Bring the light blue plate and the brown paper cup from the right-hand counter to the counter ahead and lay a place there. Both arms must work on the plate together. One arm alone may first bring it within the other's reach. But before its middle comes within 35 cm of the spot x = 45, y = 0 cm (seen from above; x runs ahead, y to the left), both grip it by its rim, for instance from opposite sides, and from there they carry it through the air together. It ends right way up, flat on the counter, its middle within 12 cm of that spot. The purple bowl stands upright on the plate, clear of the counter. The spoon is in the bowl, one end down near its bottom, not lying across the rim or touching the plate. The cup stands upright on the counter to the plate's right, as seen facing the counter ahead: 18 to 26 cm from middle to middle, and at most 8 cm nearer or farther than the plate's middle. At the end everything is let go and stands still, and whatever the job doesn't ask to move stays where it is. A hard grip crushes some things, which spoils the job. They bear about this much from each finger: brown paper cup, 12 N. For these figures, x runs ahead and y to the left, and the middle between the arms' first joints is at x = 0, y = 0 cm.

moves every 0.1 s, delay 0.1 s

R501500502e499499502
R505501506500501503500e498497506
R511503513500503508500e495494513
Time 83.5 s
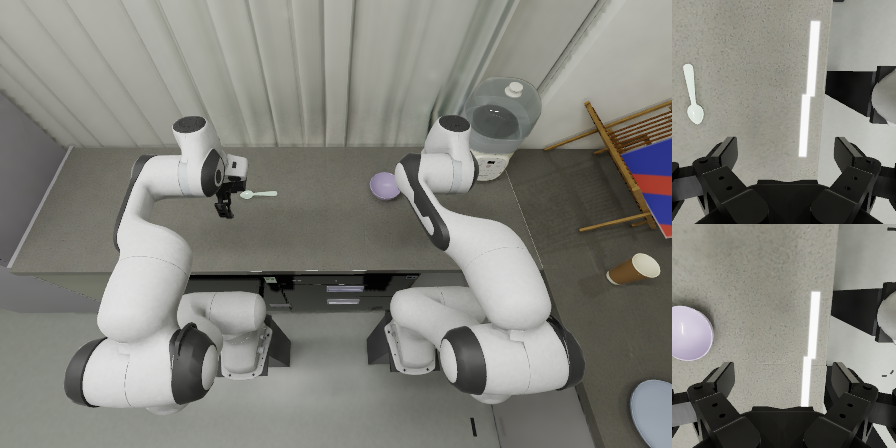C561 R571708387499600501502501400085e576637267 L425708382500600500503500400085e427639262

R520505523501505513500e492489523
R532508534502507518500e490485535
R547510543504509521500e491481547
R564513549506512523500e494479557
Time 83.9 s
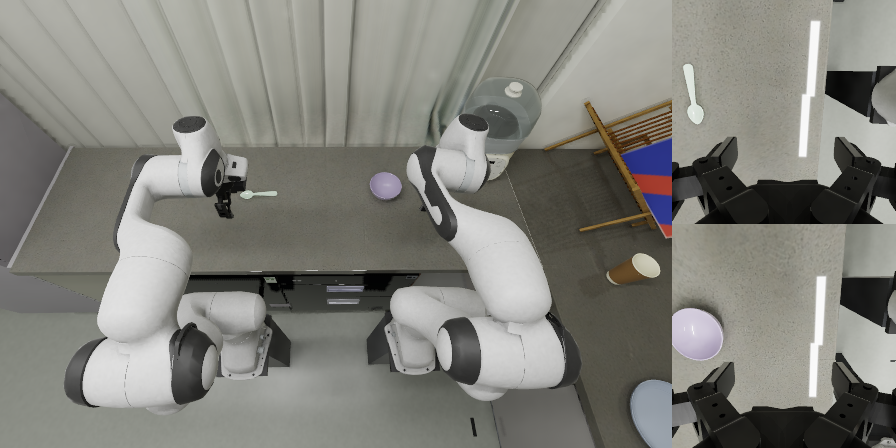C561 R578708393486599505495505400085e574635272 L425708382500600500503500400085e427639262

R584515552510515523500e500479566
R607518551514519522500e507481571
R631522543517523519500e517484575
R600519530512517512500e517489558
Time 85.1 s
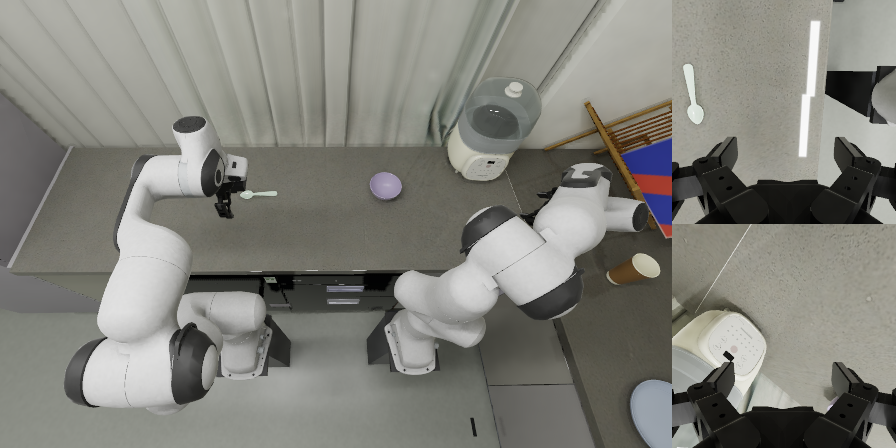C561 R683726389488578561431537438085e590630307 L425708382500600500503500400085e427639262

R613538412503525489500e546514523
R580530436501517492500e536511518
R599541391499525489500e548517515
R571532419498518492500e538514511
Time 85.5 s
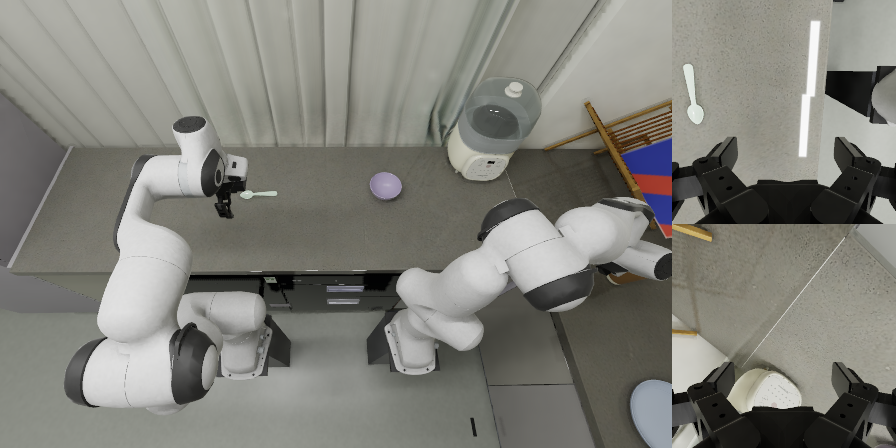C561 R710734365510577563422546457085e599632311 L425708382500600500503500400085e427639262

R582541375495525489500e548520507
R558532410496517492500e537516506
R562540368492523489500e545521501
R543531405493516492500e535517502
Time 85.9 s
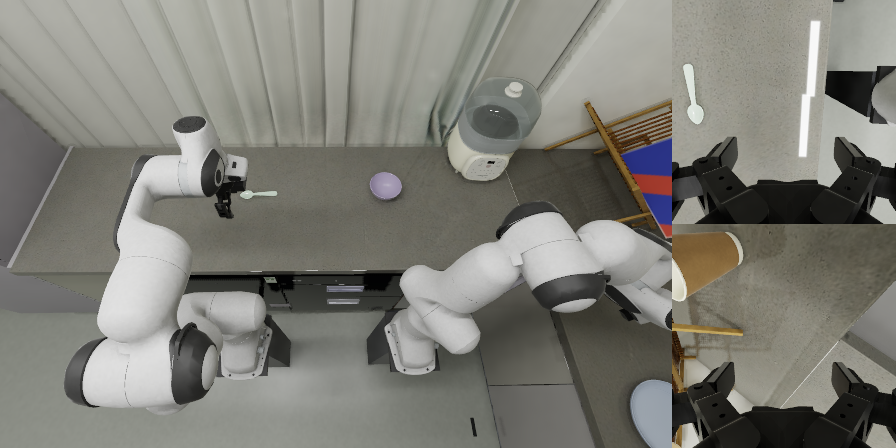C561 R729743331531577556419552474085e609636311 L425708382500600500503500400085e427639262

R542537366489522490500e542523496
R529528405491515493500e533518498
R524534371488520493500e539523492
R513537347485522493500e542527487
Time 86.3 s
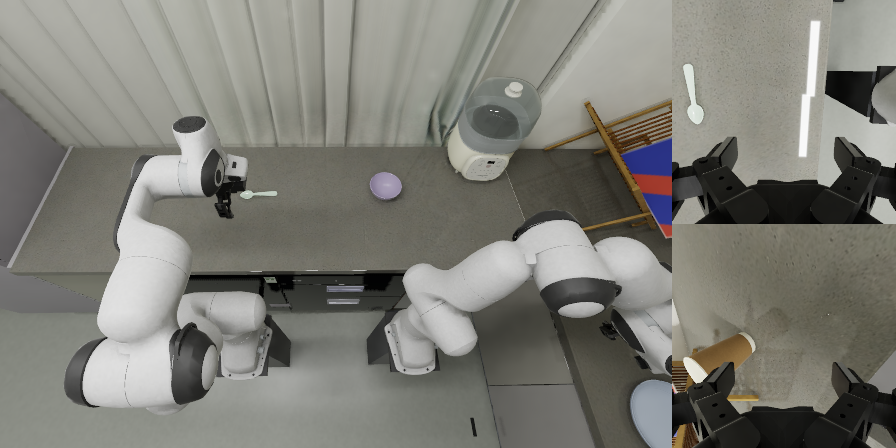C561 R738751296547578542419557485085e618640309 L425708382500600500503500400085e427639262

R509530379487518495500e535524490
R498531371485518496500e535526486
R490528377485517497500e533526485
R485526381484517497500e531526485
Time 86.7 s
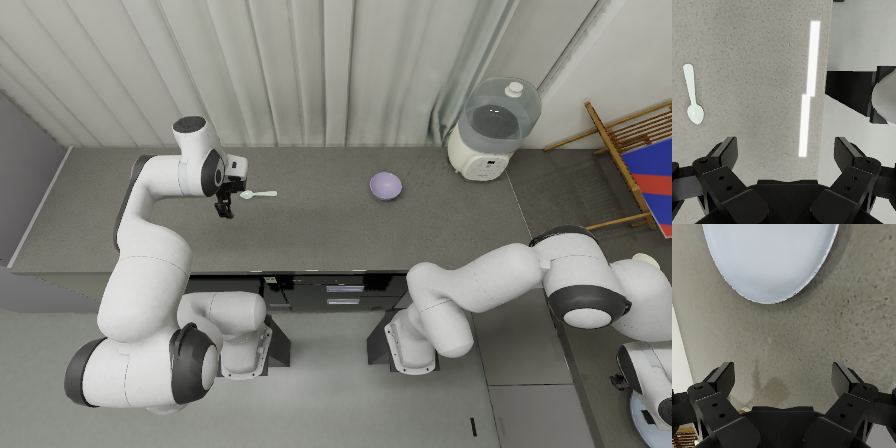C561 R736758255558579520420560494085e625645304 L425708382500600500503500400085e427639262

R483524397486514499500e528525485
R487519427489509500500e522520490
R497514460493505500500e516515496
R504509483495502500500
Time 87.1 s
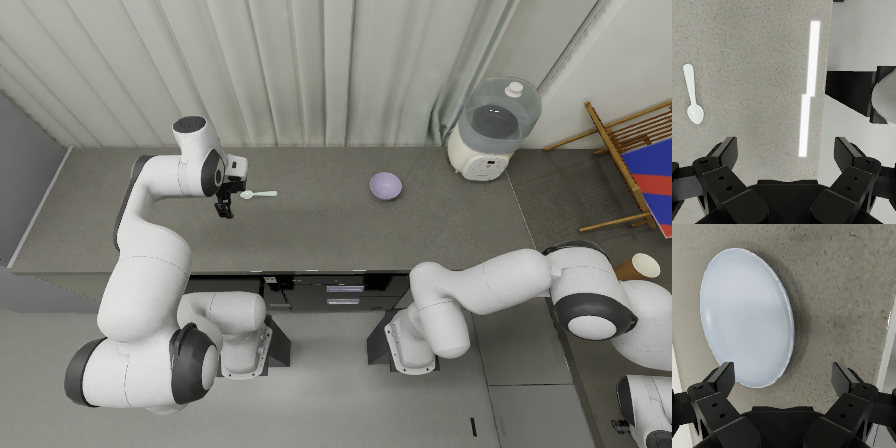C561 R730762229560580505420560498085e630649300 L425708382500600500503500400085e427639262

R507507494496501500500
R506506496497501500500
R505506496
R503506496
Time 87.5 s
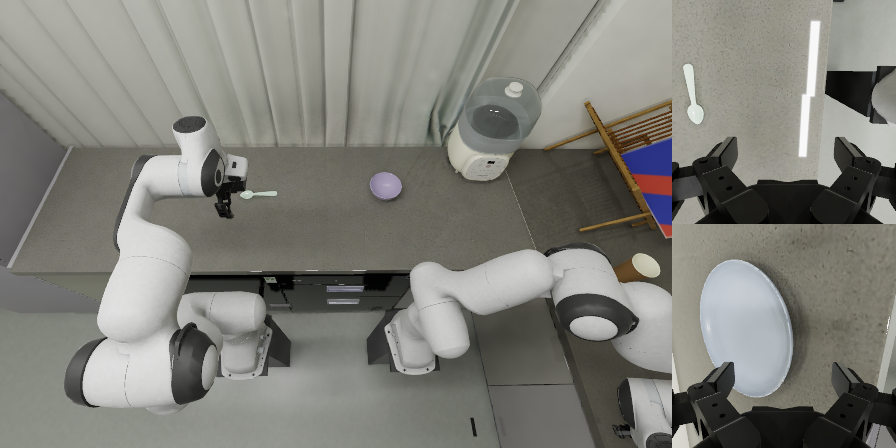C561 R731762229560580504420560498085e632651300 L425708382500600500503500400085e427639262

R503506496
R502505497
R501503498
hold
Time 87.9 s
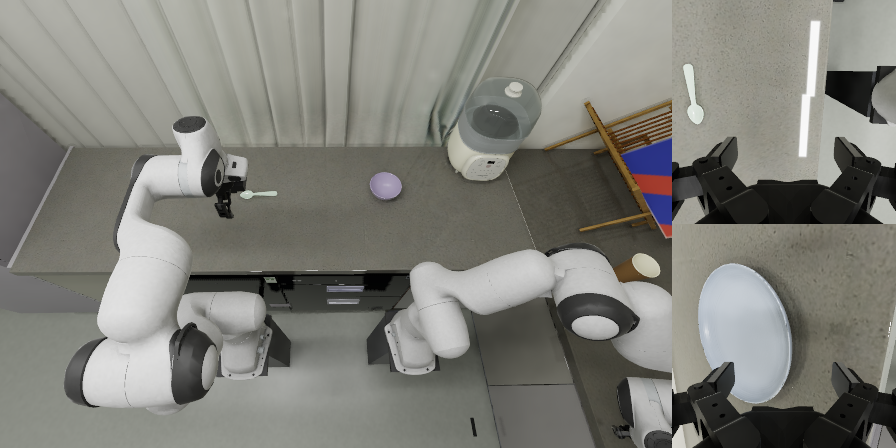C561 R732764228560580502420560497085e633652300 L425708382500600500503500400085e427639262

hold
R500498500
R499498501
R499498501
R499498501
R499498501
R499498501
R499498501
R501502501500500500460
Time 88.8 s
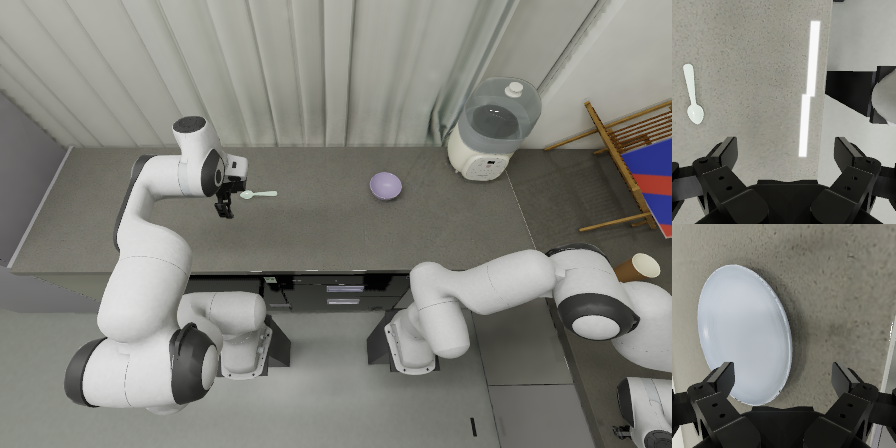C561 R732764228560580502420560497085e633652300 L425708382500600500503500400085e427639262

R503506502500500500460
R509517503500500500460
R515528504500500500460
R520535504500499500468
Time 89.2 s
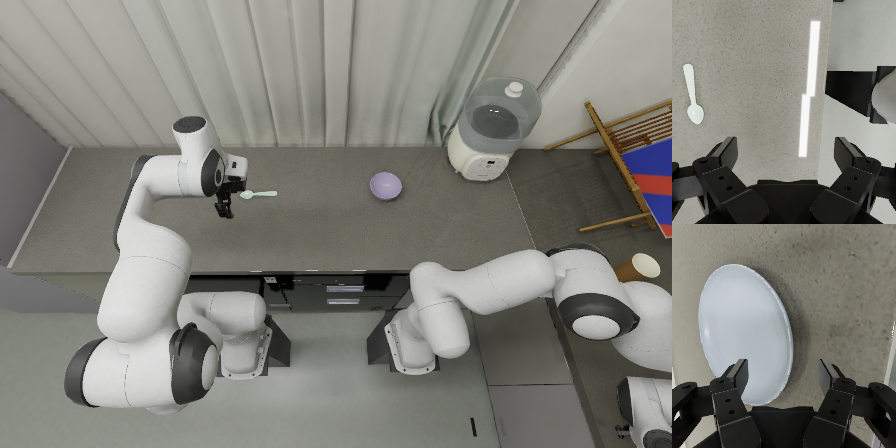C561 R733766229561580502421561498052e635654301 L425708382500600500503500400085e427639262

R522539501500499501478
R521534497499499501488
R519528495
R516521494
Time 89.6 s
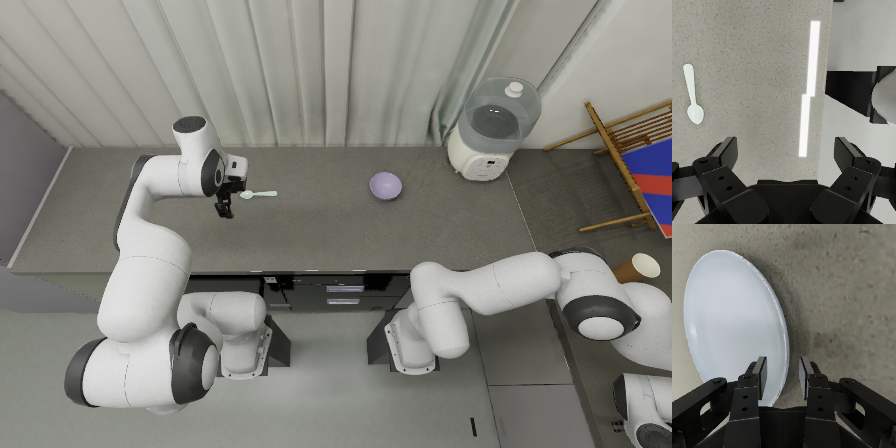C561 R737774230560580502420560497030e639659301 L425708382500600500503500400085e427639262

R514517495
R511513496500500500486
R508511496501500500486
R506510497501500499489
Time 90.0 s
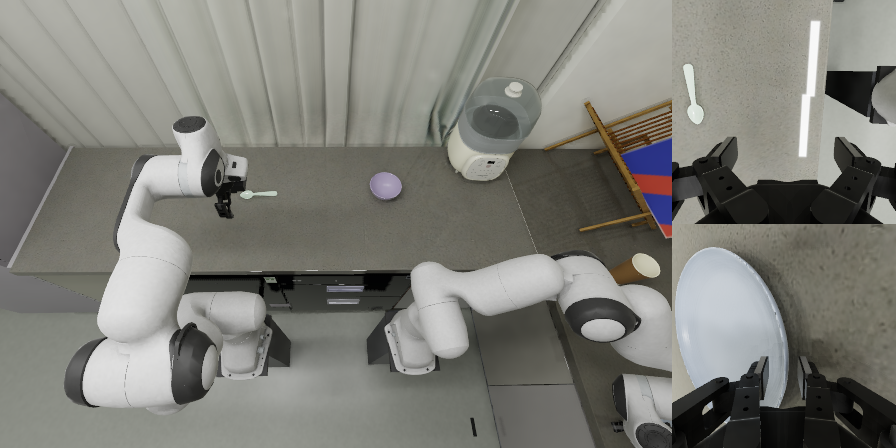C561 R740777230560580502420560496022e642663301 L425708382500600500503500400085e427639262

R505510497
R504509498
R504509498
R504507498
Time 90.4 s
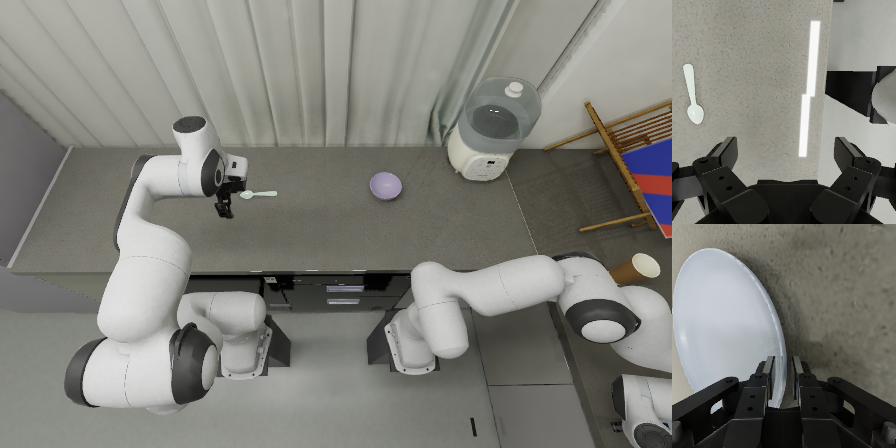C561 R740779230560580502420560497016e643664300 L425708382500600500503500400085e427639262

R505506498
R505505498
R504505499
R503505499500500500484
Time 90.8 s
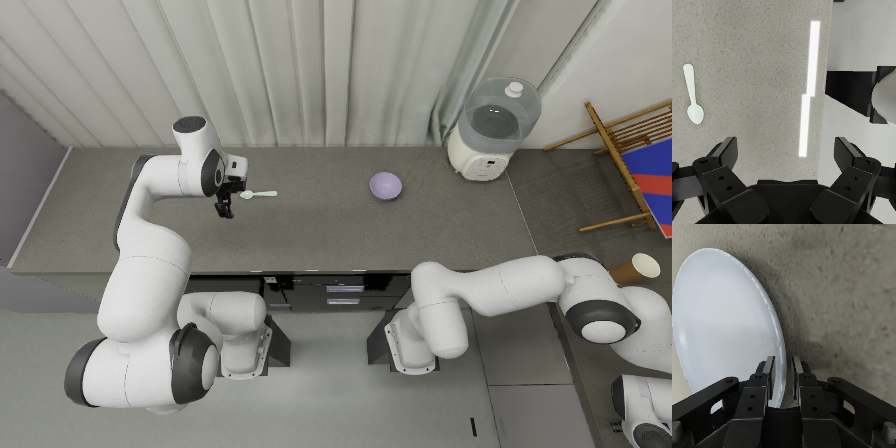C561 R740779229560580502420560497016e643664300 L425708382500600500503500400085e427639262

R502504499500500500484
R502502499500500500487
R499503500500500501493
R498503500500500501493
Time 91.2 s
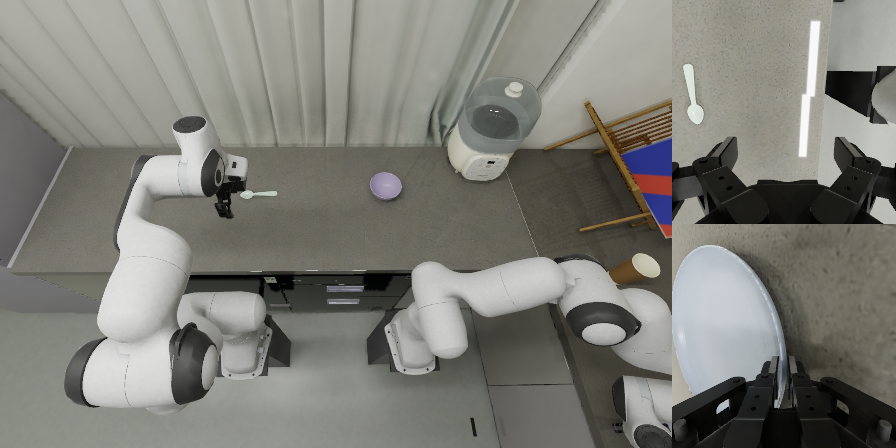C561 R741780229561579502421561497007e644665299 L425708382500600500503500400085e427639262

R498503501500500501493
R498503501
R498503501
R498503501
R498503501
R498503501
R498503501
R498503501
R498502501
R498499501
R498495501
R498487501
R498480501
R498470501
R499460501
R499451501
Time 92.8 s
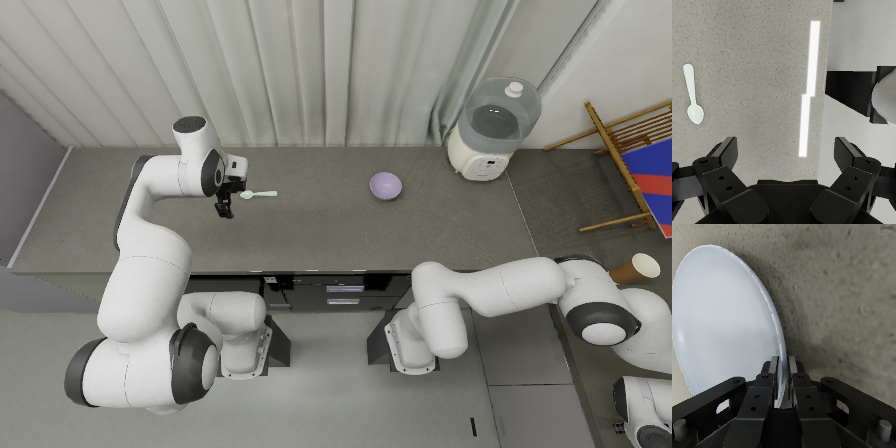C561 R741778229559581502419559496007e643664300 L425708382500600500503500400085e427639262

R498445502
R497450503
R495456504
R494466505
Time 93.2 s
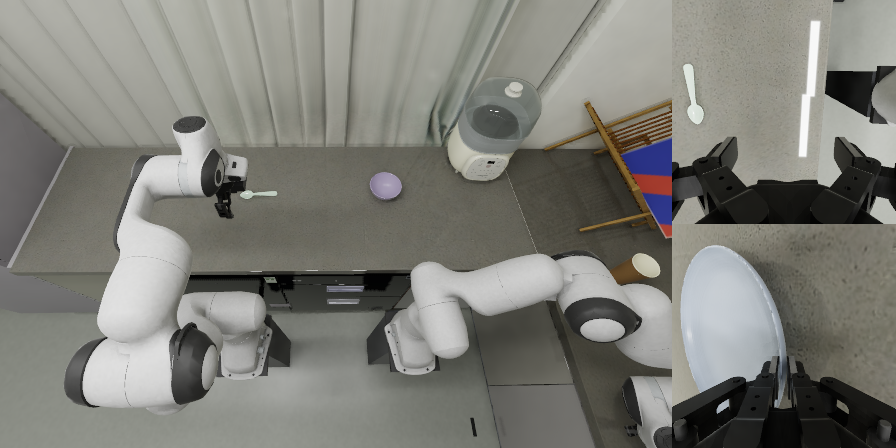C561 R743769228559581501419559495007e641661301 L425708382500600500503500400085e427639262

R493474505
R493478505
R494480504
R494479504
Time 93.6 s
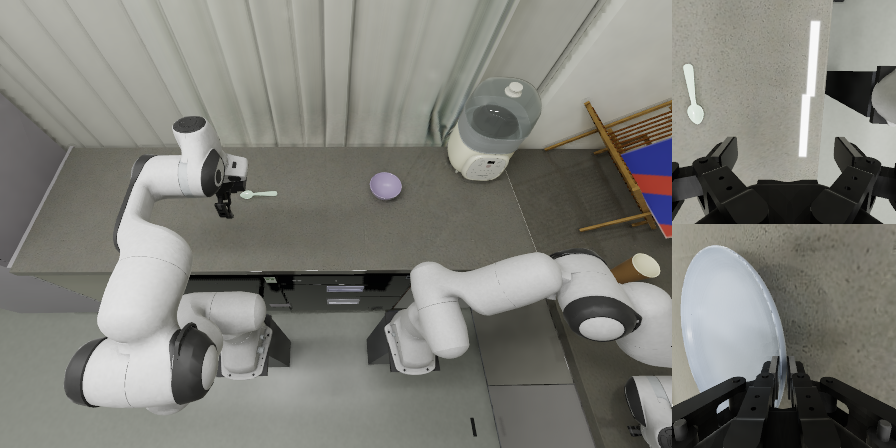C561 R742768228559581501419559496007e639659301 L425708382500600500503500400085e427639262

R495478503
R496479504
R497483504
R498490503
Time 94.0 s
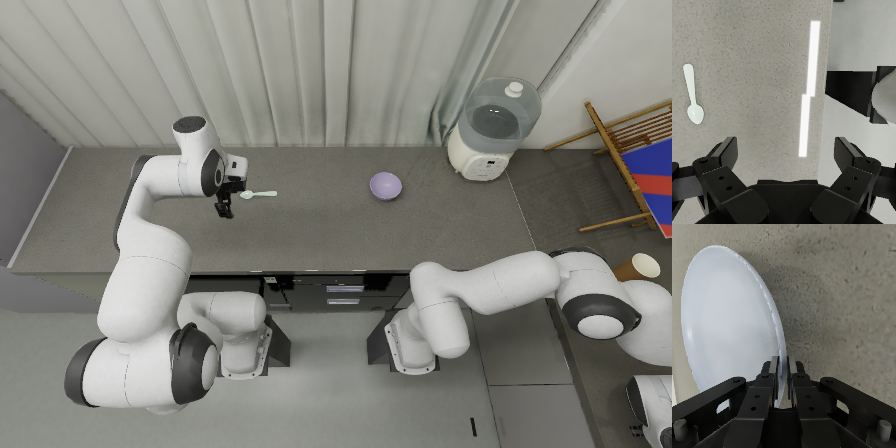C561 R741764229560580501420560496007e638657301 L425708382500600500503500400085e427639262

R499497502
R500502501
R501504500
R502504499
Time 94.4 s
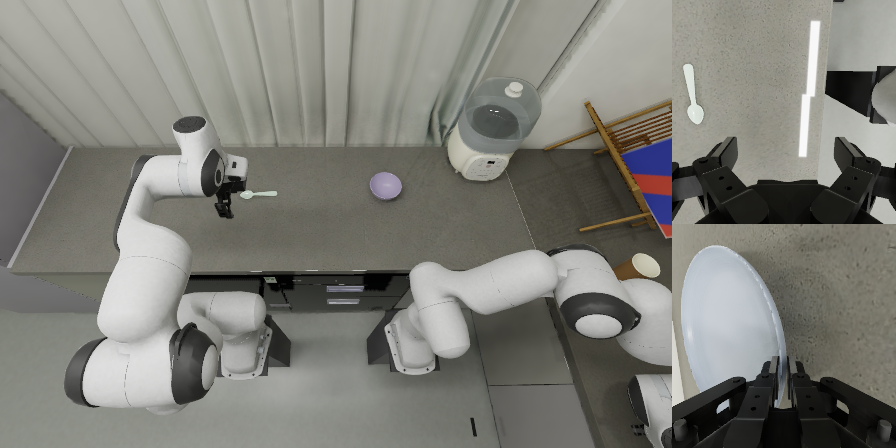C561 R740762230560580502420560497007e636655301 L425708382500600500503500400085e427639262

R503503498
R503502498
R503502498
R503502498
R503502498
R503502498
R503501498
R503500498
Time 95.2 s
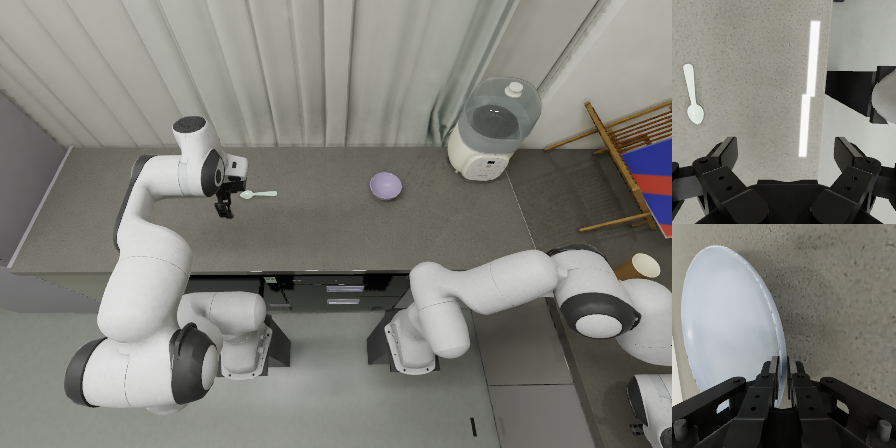C561 R740763230560580502420560497007e636655301 L425708382500600500503500400085e427639262

R503500498
R502499498
R501500498
hold
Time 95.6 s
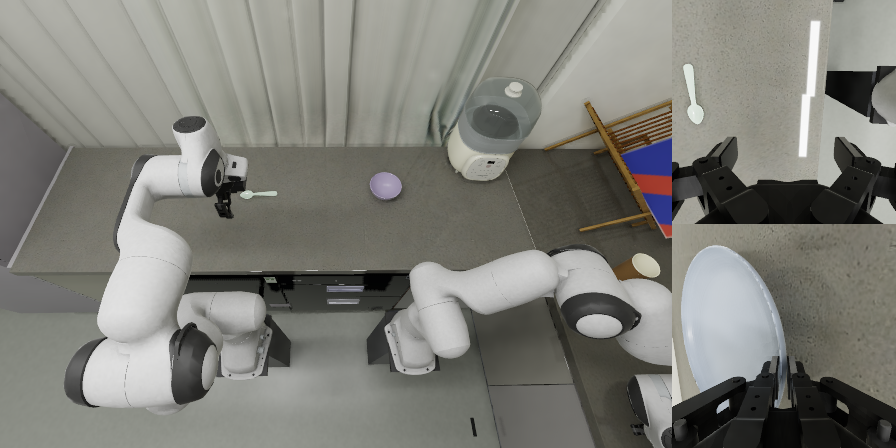C561 R741763230560580502420560496007e637656301 L425708382500600500503500400085e427639262

hold
hold
hold
hold
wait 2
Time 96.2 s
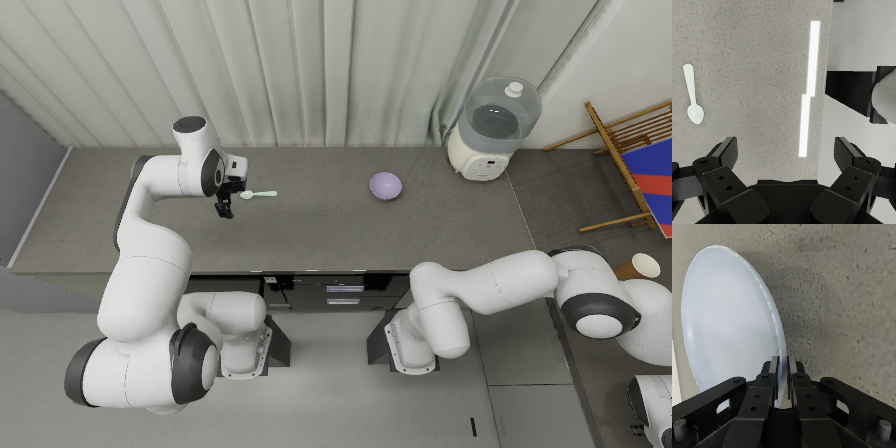C561 R741763229560580502420560497007e637656301 L425708382500600500503500400085e427639262

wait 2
R498499505501498500493
R495499510501496500493
R489498518500491499493
R482496526500487499493
R471494540500480499493 L502500500500499500460
R462491554501475499493 L505501501499498500460
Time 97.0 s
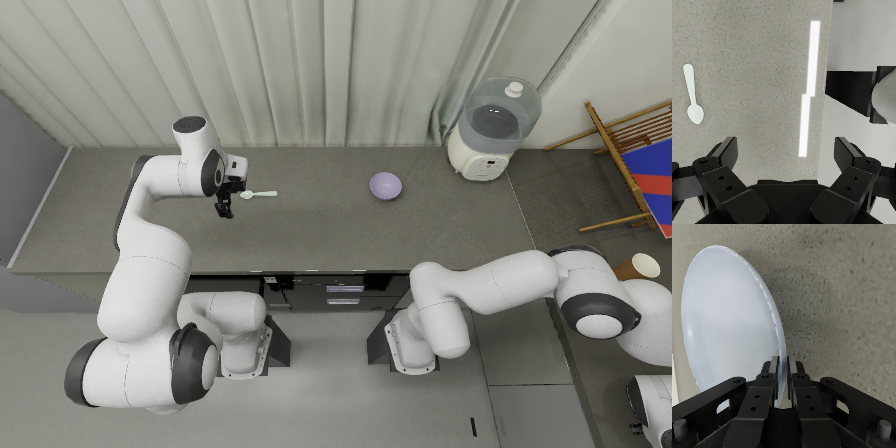C561 R740764232559580506420560490007e636655301 L425708382500600500503500400083e427639262

R451487569502469499493 L512502501498496500460
R443485579502465499493 L519503502497493500469
R437483586502462498493 L530505504496490499479
R434483589502460498493 L537507505494488499488
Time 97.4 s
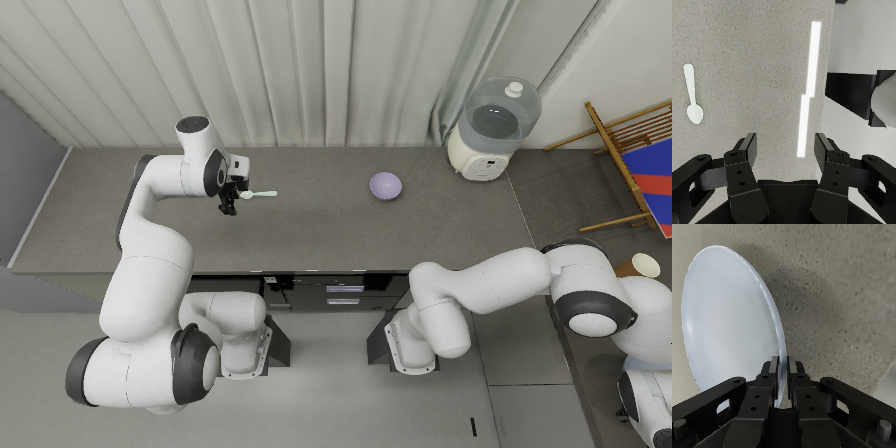C561 R729763249554581525427559465007e627647301 L428708382500600500508500400042e428638263

R432483590503459498493 L547509507492485499500
R431484590503459498493 L554510508491482498500
R432484589503459497493 L562510510490479498500
R432485589503459497493 L567511510489477497500
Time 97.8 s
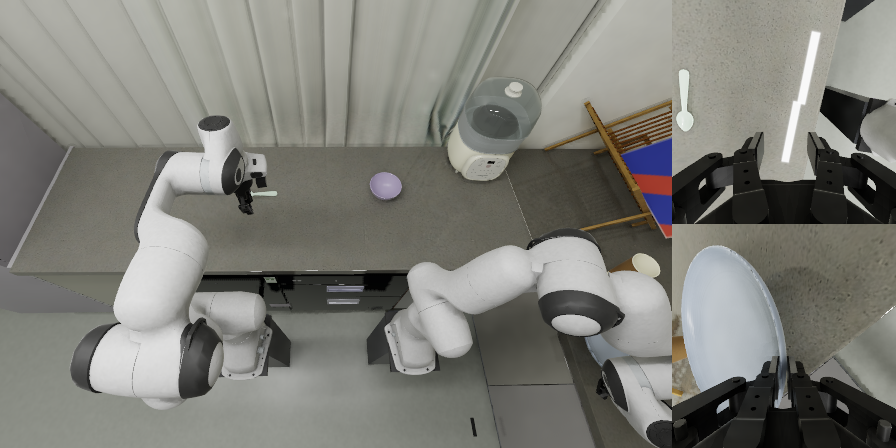C561 R714760272540580544446559440007e614638301 L441711384502600495524495403040e430636268

R432485588503459497493 L571511511488476496500
R433485588503459497493 L573511511487476496500
R434486587503459497493 L573511511487476495500
R434486587504459497493 L574511512488476495500
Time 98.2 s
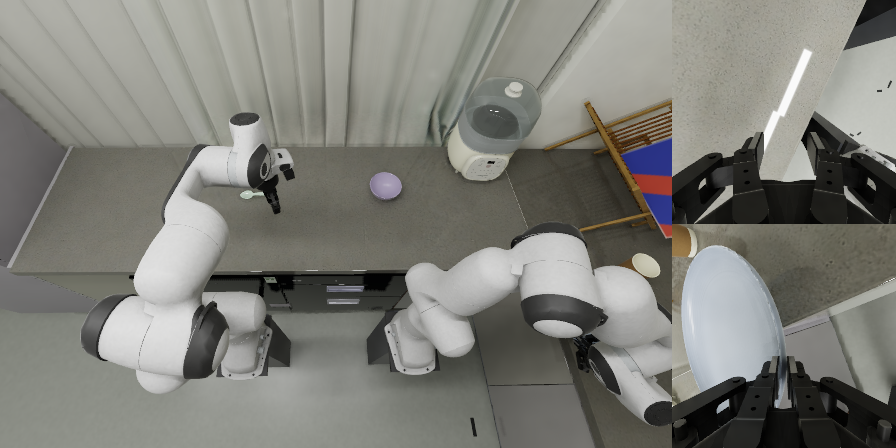C561 R698757294519580558473561425007e603633300 L461714386508599488545486412040e432633277

R434487585504458498493 L574511512488475494500
R434487584503458498493 L575512513489475494500
R434488582503459498493 L575513514490475493500
R434488580503459498493 L576513515491475493500
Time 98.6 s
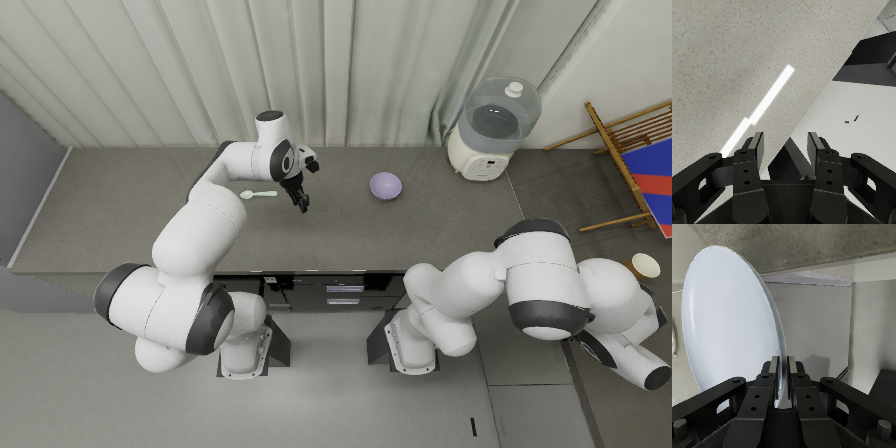C561 R683754318495578562504563422007e595631300 L482717388518597482563475427040e434631287

R433489579503459498493 L576513515491475493500
R433490577503458498493 L576513514491475492500
R434490575503458498493 L577513514492475492500
R434491573503458498493 L577513514492475491500
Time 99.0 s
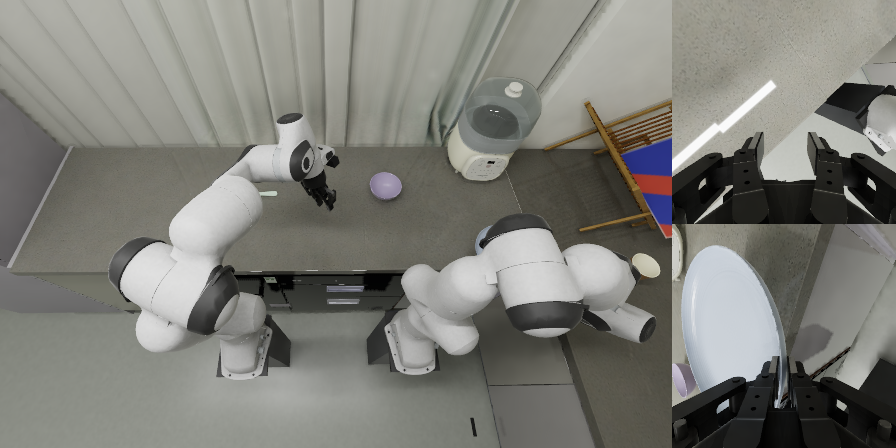C561 R668752341471577557533564431007e591630302 L502721391529594482577466446040e436630297

R435491571502458499493 L577513513493476491500
R436491569502458499493 L577513513493476490500
R438491568502458499493 L577513513493476490500
R441490567502458499493 L577514513494475490500
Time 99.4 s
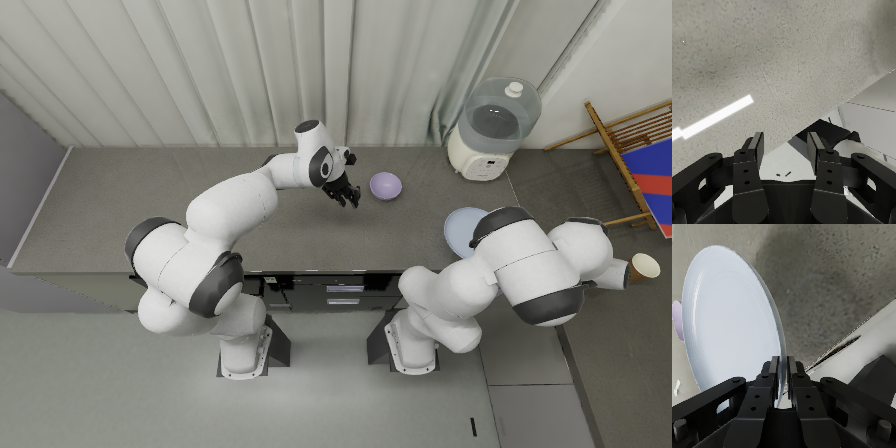C561 R650749364451576543557565450007e590630306 L523724394541590487584457467040e438631305

R444491566501458500493 L573513512494476490500
R447494565501458500493 L570513511495478490500
R453497559500461501493 L562511510495481491500
R458499554500464501493 L556510510496483492500
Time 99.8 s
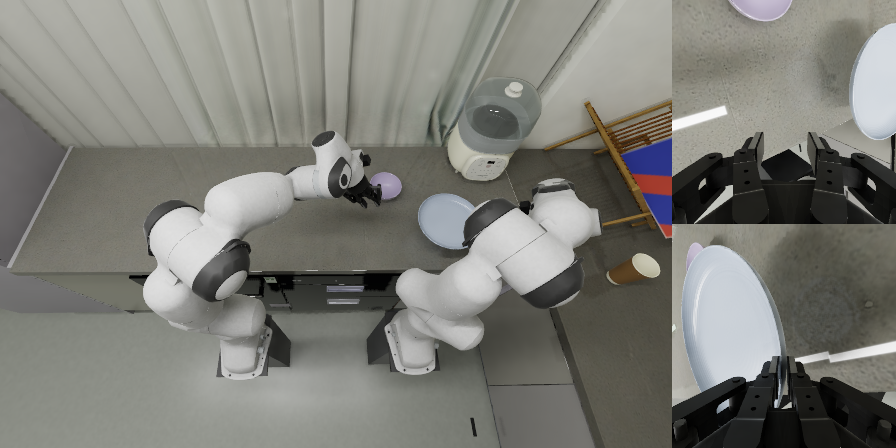C561 R634746385438576523572566476007e591630314 L542727396551586495585449486040e440632314

R467501543500469501493 L547508510496485493500
R474501534500474501493 L541507509497488494500
R482501523500480501493 L531506507497491495500
R487500515500484501493 L524505506498493496500
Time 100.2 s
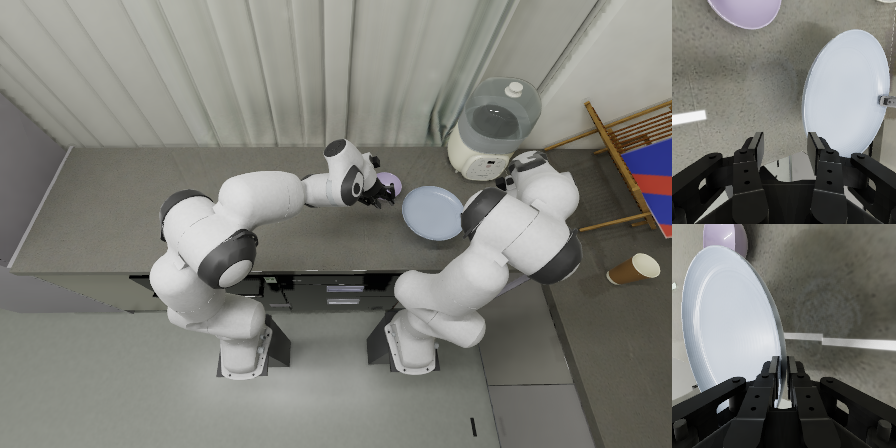C561 R624745398435575507575566494007e593632322 L552729398555583500583445498040e442634319

R492500507500489501493 L517504505498496497500
R494500501500492501493 L513503504498497498500
R495500498500494501493 L510502503
R495500497500494501493 L510502503
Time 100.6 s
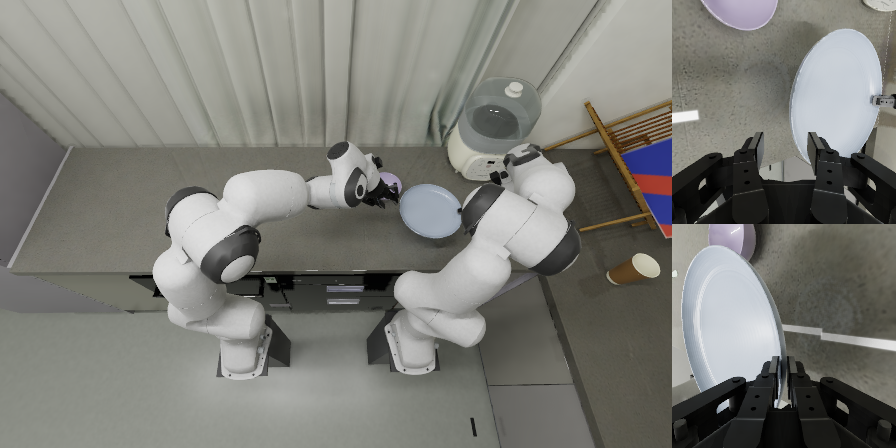C561 R624745400434575503575566498007e595634325 L554729399557582501582443500040e443634322

R495500496500494501493 L509502502
R495500496500495500493 L509502502
R496500498500496500493 L508502502
R496500499 L506502502
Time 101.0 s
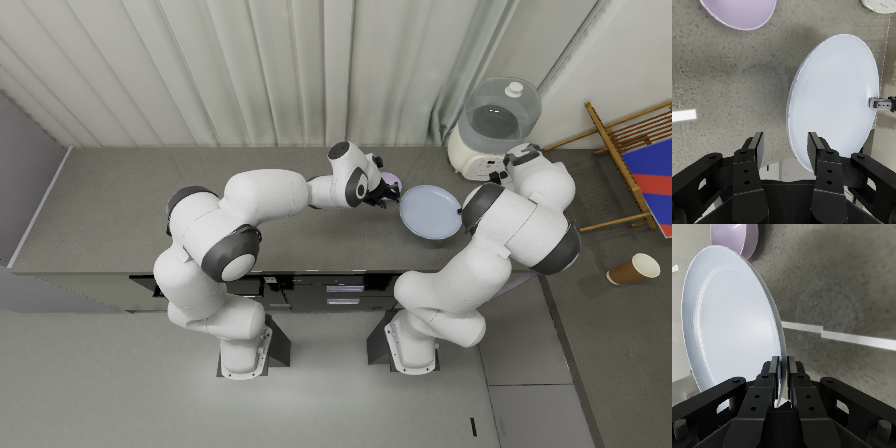C561 R623745400433575501575567501007e595634326 L555729399557582501582443502040e444635322

R497500500 L503501501
hold
hold
hold
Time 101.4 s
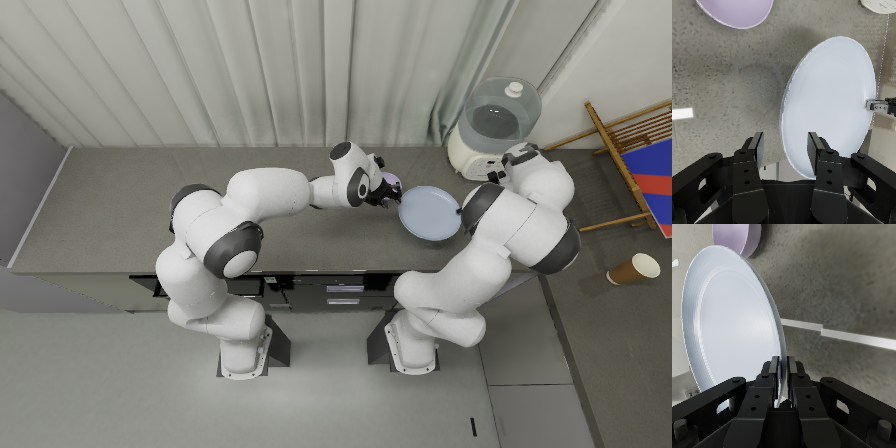C561 R622745399433575500575567502007e595634326 L557730399558582501582442502040e444635324

hold
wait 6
L500503500
L503507500
L509518499
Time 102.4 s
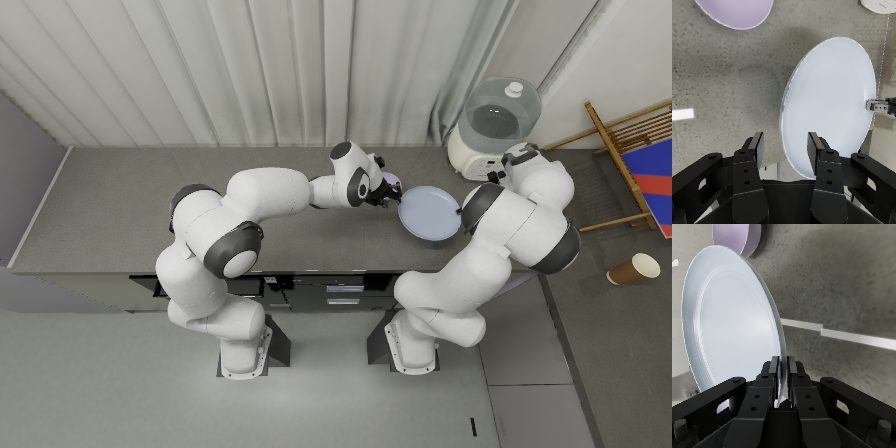C561 R622745399433575500575567502007e595634326 L557730399557582501582443502040e444636325

L515528499500500501500
L519535499
L521537501
L519531503
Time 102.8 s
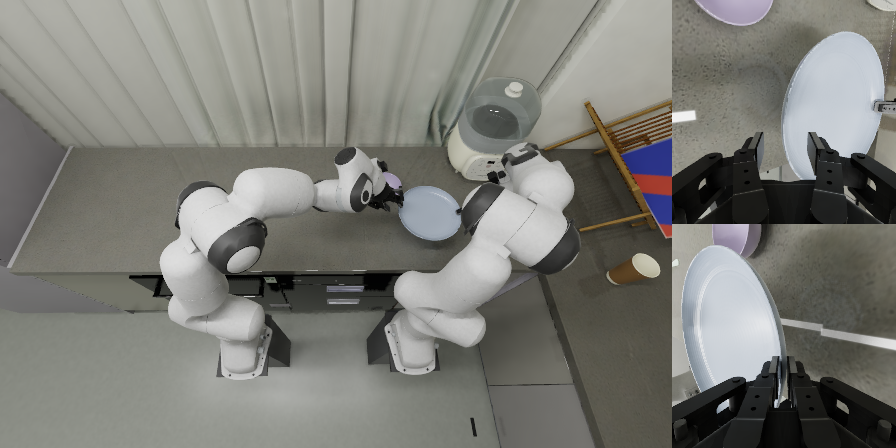C561 R622745399433575500575567502007e595634326 L560737398556583502583444501040e446637328

L517524505
L514517506
L512513506
L510508505
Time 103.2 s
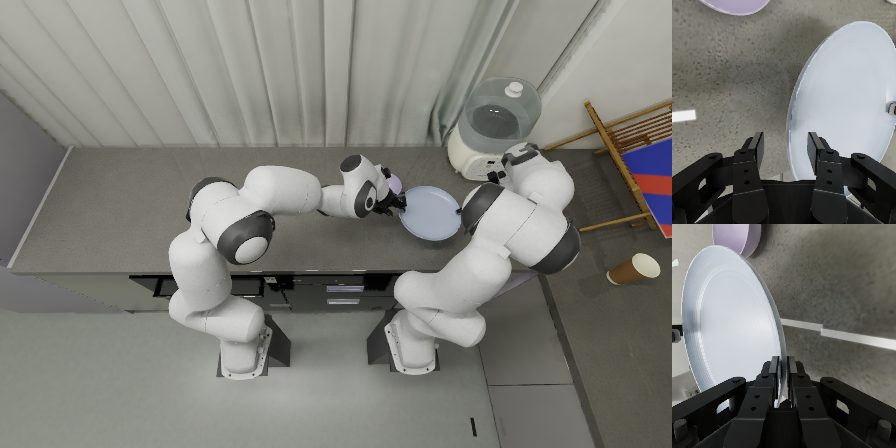C561 R622745399433575500575567502007e595634326 L564743398556583501583444502040e449640333

L507506505
L506504505
L504503505
L504503504
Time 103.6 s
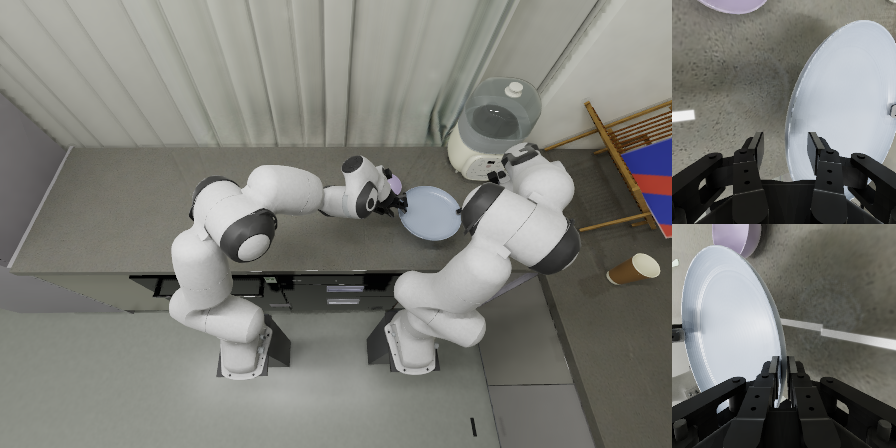C561 R622745399433575500575567502007e595634326 L565744398556583501583444502040e450641334

L504503504
L504503503500500500460
L503502502500500500460
L502501501500500500464
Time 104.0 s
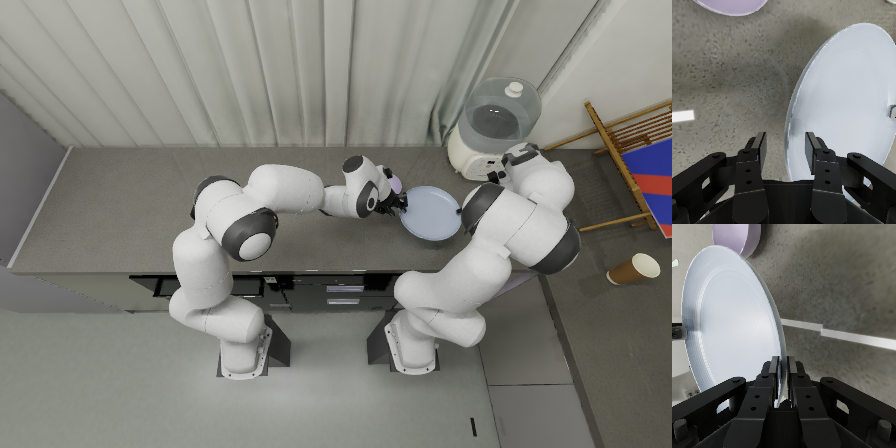C561 R622745399433575500575567502007e595634326 L565744399556583501583444502026e450642335

L501500500500500500474
L499499500500500500484
L499499500500500500493
L499499500500500500493
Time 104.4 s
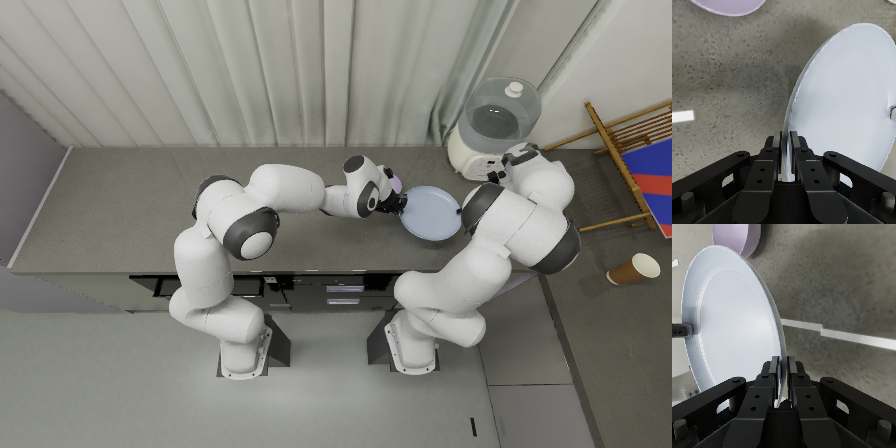C561 R622745399433575500575567502007e595634326 L566744399556583501583444502007e450642336

L499499500500500500493
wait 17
R496500500 L495500500
R493500501 L492500501
R483500502 L482500502
R475501503 L473500503
R461502504 L460501504
R450502504 L449502505
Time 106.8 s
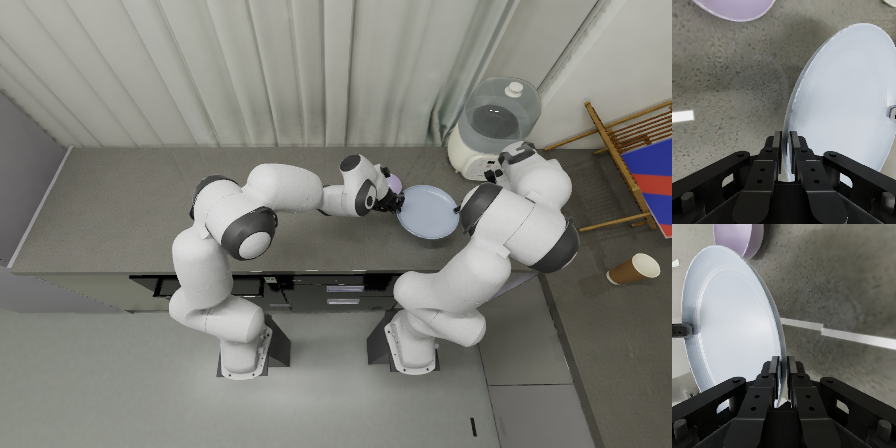C561 R618746402433574499574567502007e593633326 L561745401557582501582443502007e448641334

R437502504 L436503505
R429502503 L428503505
R423502503 L422503504
R421502502 L420503503
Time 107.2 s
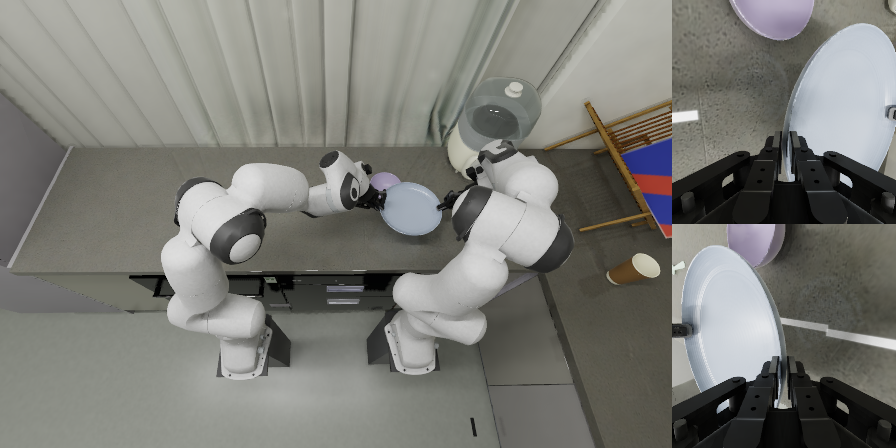C561 R600747406433574499574567502007e588632323 L543746405557582501582443503007e443637329

R420502501 L419503502
R421502501 L420503502
R422502501 L421503502
R423502501 L421504503
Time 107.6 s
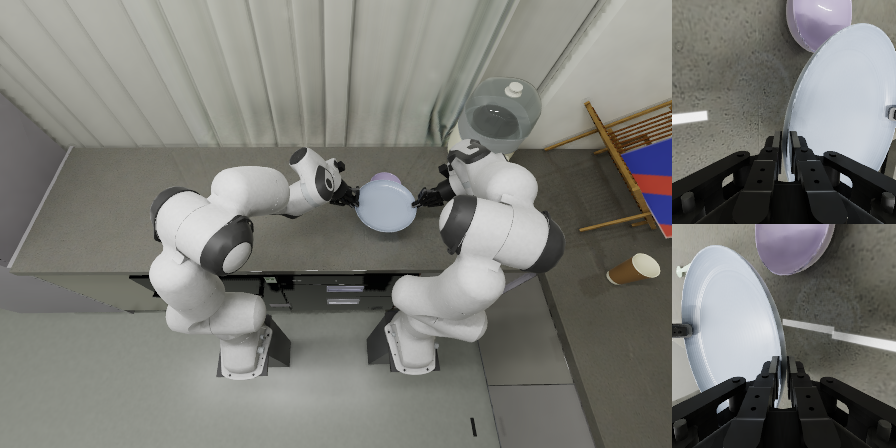C561 R576748409433574499574567502007e581630320 L520746408557582501582443502007e438633322

R423503502 L422504503
R424503502 L423504503
R425504503 L424505503
R426504503 L425505504
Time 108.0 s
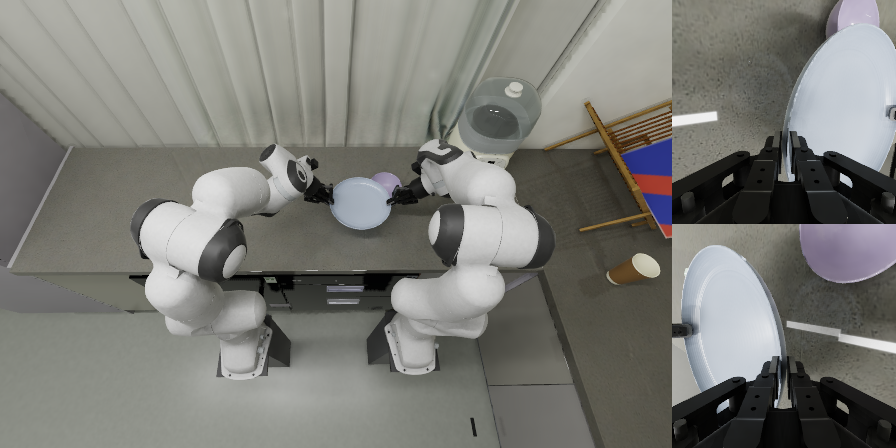C561 R553748412433574499574567502007e576630319 L496747412557582501582443502007e434632317

R431512503 L430513504
R436520503 L435520504
R450534501 L450533502
R463546500 L462544501
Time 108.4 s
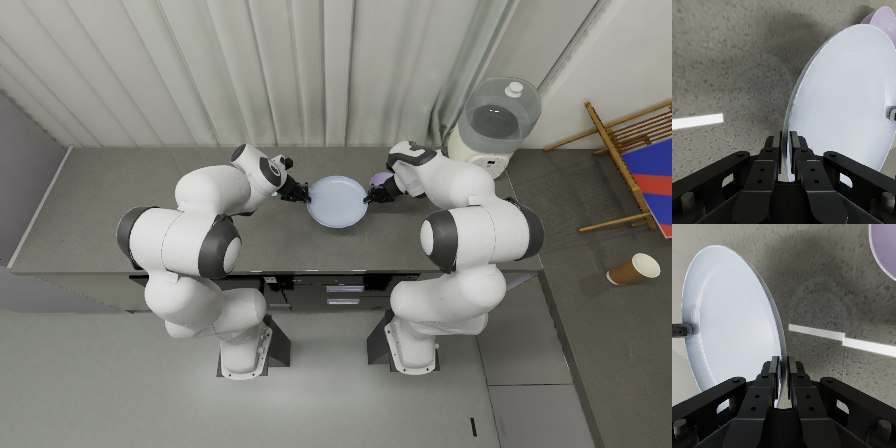C561 R532751414434575501575566503007e573630322 L476750414557582502582443502007e431632317

R479554500 L478553500
R490558501 L489558502
R498554502 L497555503
R501548504 L500550504
